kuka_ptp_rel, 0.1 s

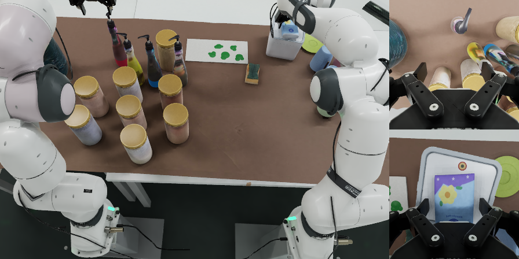R joints 6 38 -4 -71 2 118 3, 776 -347 145, 16 0 -99, 2 -100 0, 88. L joints -4 8 -1 -85 0 95 -5, 614 396 330, 2 1 -100, 6 -100 -1, 87. Camera -196 18 1077, 44 2 -90, 5 -100 0

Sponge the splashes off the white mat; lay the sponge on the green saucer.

R: PTP_REL {A1 -0.01, A2 -0.08, A3 0.00, A4 -0.13, A5 0.00, A6 0.05, A7 -0.01}
R: GRIP(87.2)
L: GRIP(87.5)
